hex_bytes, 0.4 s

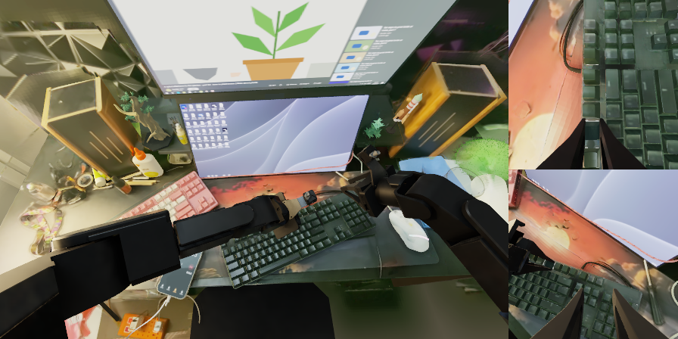R 227 492 246, -43 75 50, 75 0 66, 28. L 106 617 216, 53 81 26, 37 6 -93, 14. Base. Camera 655, -1 86 51, 100 1 0

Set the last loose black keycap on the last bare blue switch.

800800800800800800B3581B7E180380980380BCFC800800800
